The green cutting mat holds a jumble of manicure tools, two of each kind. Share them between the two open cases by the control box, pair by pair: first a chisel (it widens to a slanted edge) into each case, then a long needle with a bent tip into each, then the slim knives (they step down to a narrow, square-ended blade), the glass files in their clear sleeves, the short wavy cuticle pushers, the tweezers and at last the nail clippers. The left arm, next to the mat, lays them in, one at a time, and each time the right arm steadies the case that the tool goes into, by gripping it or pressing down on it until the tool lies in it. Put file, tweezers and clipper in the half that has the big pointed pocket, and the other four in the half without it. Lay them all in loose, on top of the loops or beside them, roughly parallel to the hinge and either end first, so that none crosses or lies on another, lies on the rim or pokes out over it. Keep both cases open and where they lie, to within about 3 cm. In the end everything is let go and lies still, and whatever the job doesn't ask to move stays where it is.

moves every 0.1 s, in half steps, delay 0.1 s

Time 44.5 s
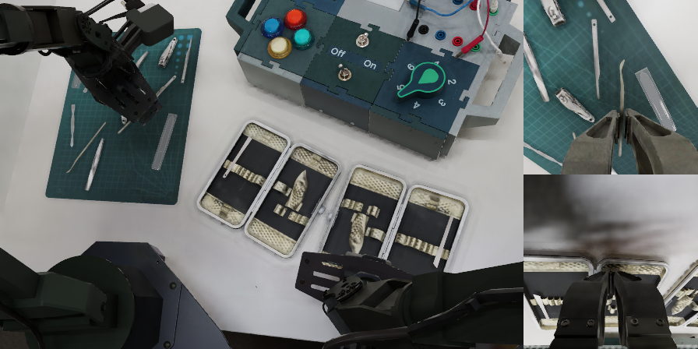C571 R503678267501596529596508472000 L426669328499600500571501429003

R504502498 L500492504
R506502498 L500496502
R506502498
R504502498
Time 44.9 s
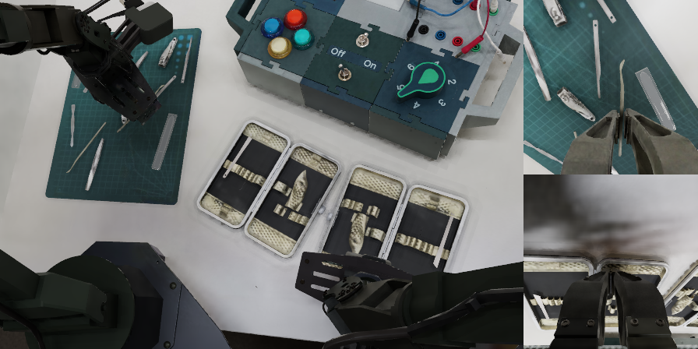C571 R503678267501596529596508472000 L426668328499600501571501429003

R504502498
R504502498
R506502498 L518500493498498500498
R506502498 L533498484498496500498
R506502498 L555498473498496500498
R506504498 L570500464498496500498
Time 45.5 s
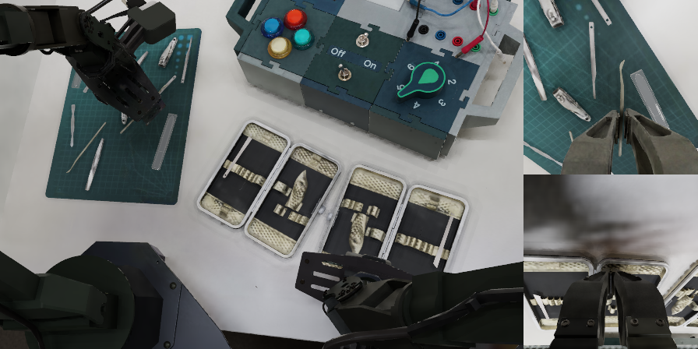C571 R503678267501596529596508472000 L428668327499600501573501431003

R504502498 L574502460
R504502498 L574502460498496500498
R504502498 L574502462
R506502498 L574502460498496502498
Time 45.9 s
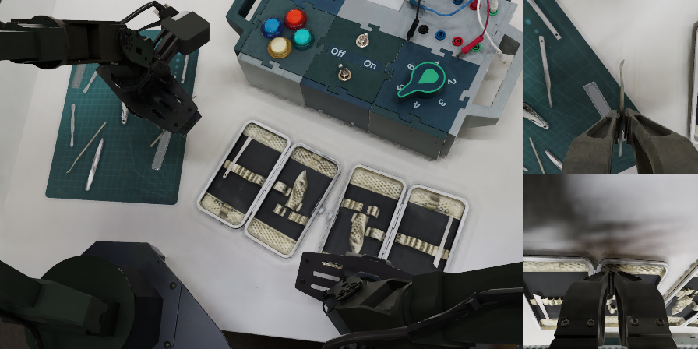C571 R503678267501596529596508472000 L441668320499600500575500434003

R506502498 L574502460498496502498
R506502498 L572502458
R504502498 L572502458498498500498
R504502498 L572502458498496500498
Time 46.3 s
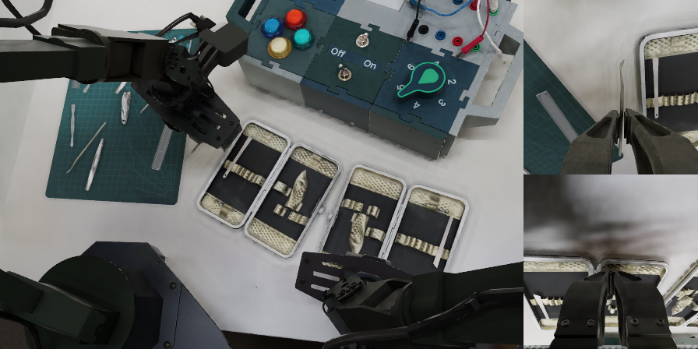C571 R503678267501596529596508472000 L453668314499600499577500437003

R504502498 L572502458498496500498
R506502498 L572502458498496502498
R506502498 L572502458498496502498
R504502498 L574502460498496502498
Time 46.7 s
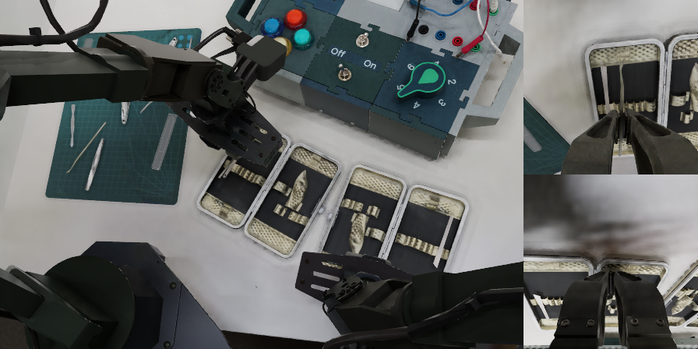C571 R503678267501596529596508472000 L467667306498600498580500440003

R504502498 L574504464
R504502498 L574506462498498502498
R504502498 L576506462498496500498
R506502498 L576506462496496500498
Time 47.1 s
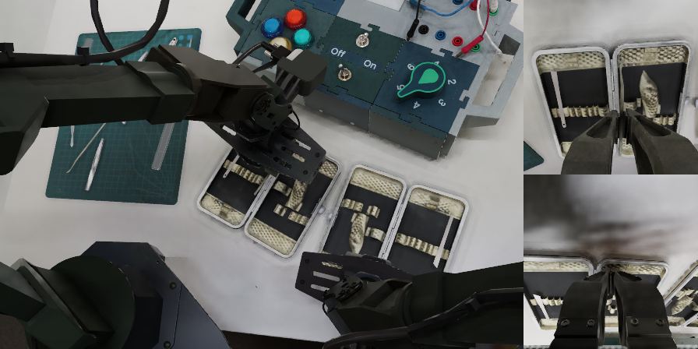C571 R503678267501596529596508472000 L478667301498600498582500442003

R506502498 L576506462496496502498
R504502498 L576504462498496502498
R506504498 L576504460498496502498
R504502498 L576506460498496502498
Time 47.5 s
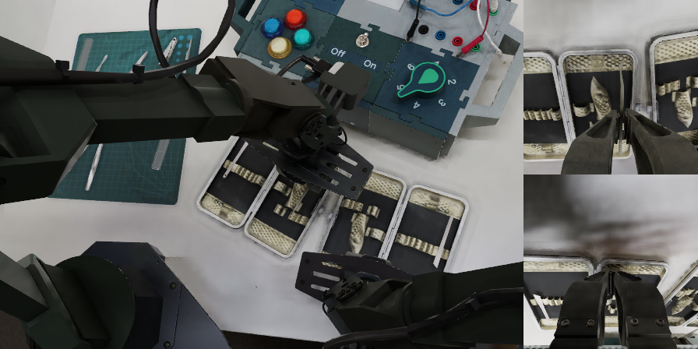C571 R503678267501596529596508472000 L490667295498600497584500445003

R504502498 L576506462498496502498
R504502498 L576506460498496502498
R504502498 L576504460498496500498
R504502498 L576504460498496500498
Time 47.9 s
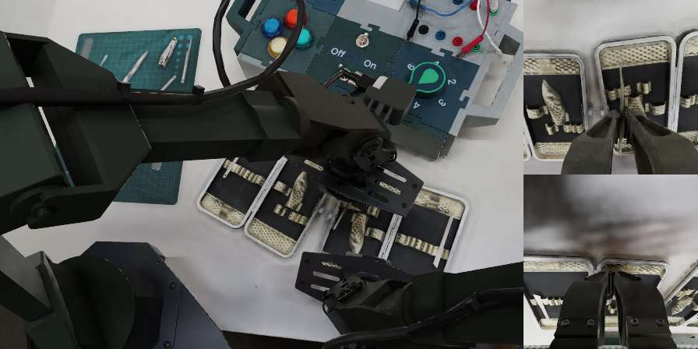C571 R503678267501596529596508472000 L503667288498600496586500448003

R506502498 L572506460498496502498
R504502498 L568506462500496502498
R504502498 L560510466500496502498
R504502498 L554514469498496502498
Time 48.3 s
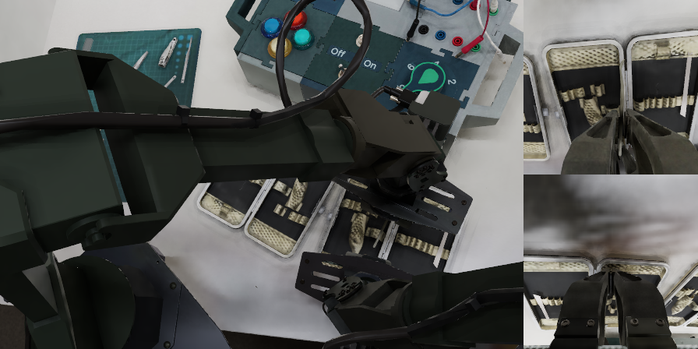C571 R503678267501596529596508472000 L514668283497600495587500451003

R506502498 L537510478
R506502498 L533512480500498500498
R504502498 L533516482500496500498
R504502498 L529514482
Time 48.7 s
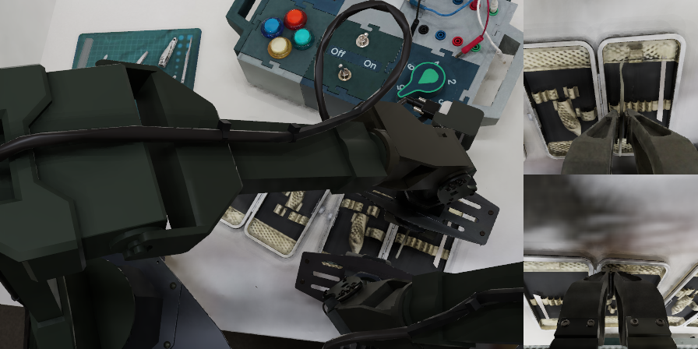C571 R503678267501596529596508472000 L520669280497600494589500454003

R506504498 L525514485500498500498
R506502498 L523514487500496500498
R504502498 L523516485
R504502498 L517512487
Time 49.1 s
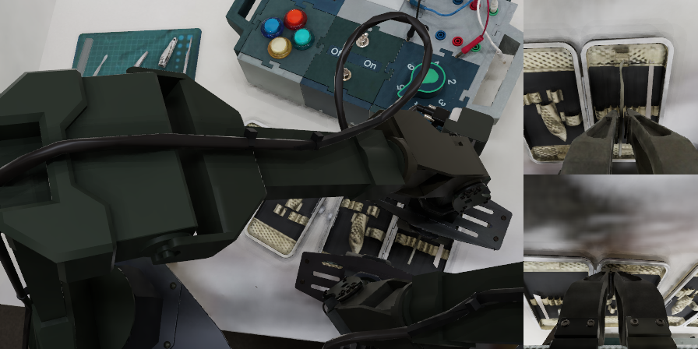C571 R503678267501596529596508472000 L523672278497600494590500456003

R506502498 L513512487500500500498
R506502498 L515514489500498500498
R504502498 L515514489
R506504498 L513514489
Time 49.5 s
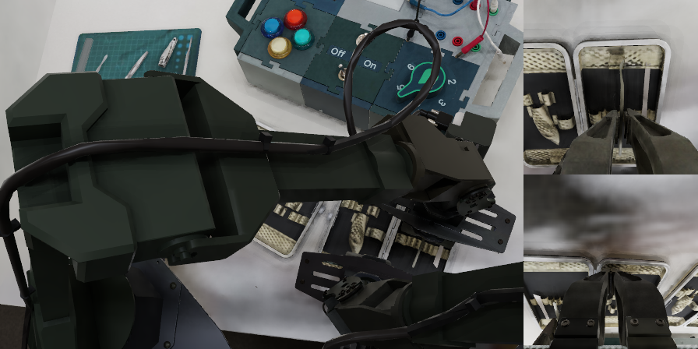C571 R503678267501596529596508472000 L524673278496600494590500457003

R504502498 L512514491
R504502498 L512510491
R504502498 L510506491
R506502498 L510504491
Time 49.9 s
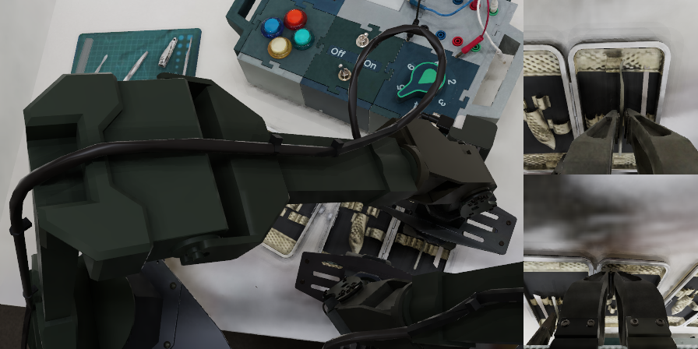C571 R503678267501596529596508472000 L524675277496600493590501457003

R506502498 L510504491
R504502498 L510504491
R504502498 L510502491
R504502498 L506502494
R506502498 L504502496
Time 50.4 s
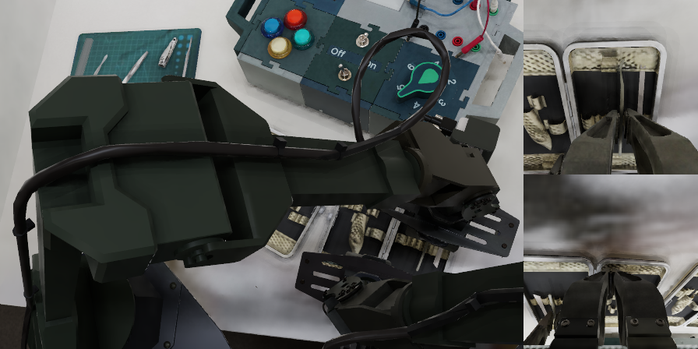C571 R503678267501596529596508472000 L525675277496600494590500457003

R506502498
R504502498
R504502498
R506502498
R506502498 L500500500498498500514
R504502498 L500500500498498500508
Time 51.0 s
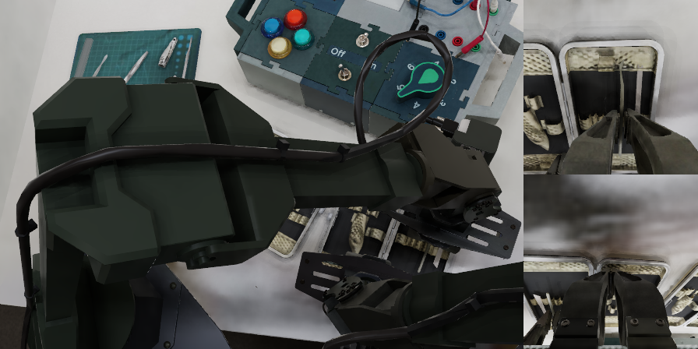C571 R503678267501596529596508472000 L526675276497600493590500457004

R504502498
R504502498
R506502498
R506502498
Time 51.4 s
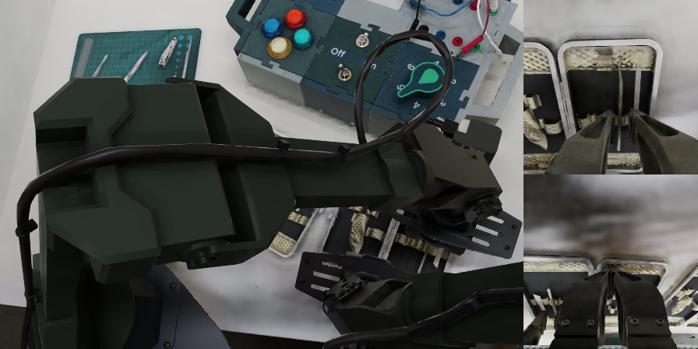C571 R503678267501596529596508472000 L526675276497600493590500457010

R506504498
R504502498 L490484505500502500500
R504502498 L482470509
R506502498 L461460522502502500504
R506502498 L444456533502502498500
R504502498 L430468540
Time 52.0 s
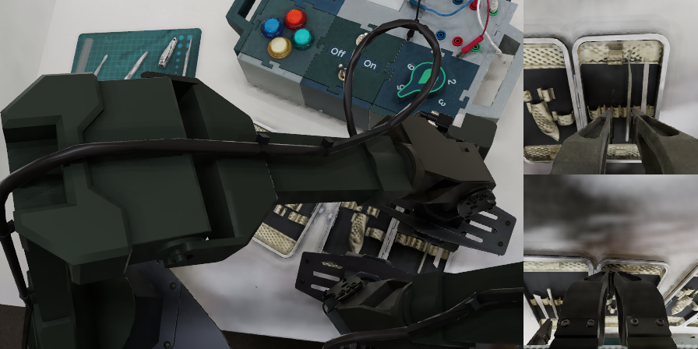C571 R503678267501596529596508472000 L521671278496600493590500456013

R504502498 L426480542502502498500
R504502498 L422488543
R506502498 L420492539502504500500
R506502498 L420496537
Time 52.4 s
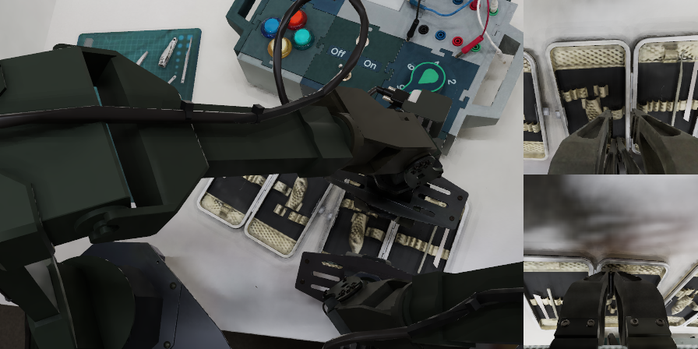C571 R503678267501596529596508472000 L509669285497600494589500454013

R504502498 L420496537
R504502498 L420496535502502498500
R506502498 L420496535
R506502498 L420498533
